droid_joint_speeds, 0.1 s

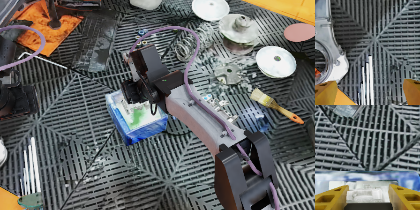R joints 28 139 122 -34 2 3, 550 -16 91, 57 27 -77, 42 -91 -1, 42. L joints -9 104 99 -64 -10 -22, 419 269 192, 38 11 -92, 26 -97 -1, 73. Camera 5 -12 854, 54 -7 -84, -4 -100 5

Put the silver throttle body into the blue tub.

[-0.01, 0.01, 0.01, 0.01, -0.05, -0.04, 1.00, 0.00, 0.00, 0.00, 0.00, 0.00, 0.00, 0.23]
